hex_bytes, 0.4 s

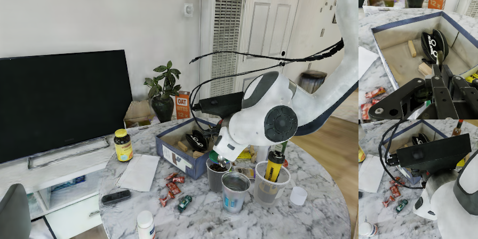R 117 343 587, -22 52 83, 96 -6 28, 9. Camera 601, -1 45 90, 100 2 0

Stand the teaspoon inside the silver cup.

69A8E854D7E2AFB892FF0
